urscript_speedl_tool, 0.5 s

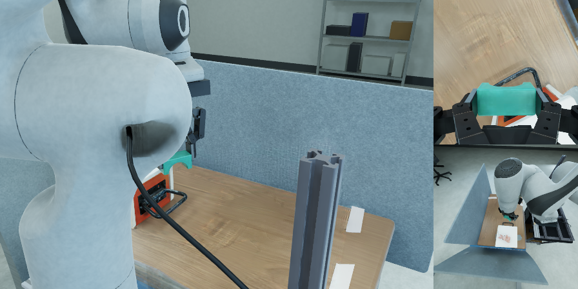R -82 316 677, 5 100 -7, -87 0 -50, 57. Camera 463, 0 39 92, 100 0 0

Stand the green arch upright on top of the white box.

speedl(in_tool([-0.077, 0.071, -0.007, 0.01, 0.01, -0.19]), a=5)
rq_move(204)
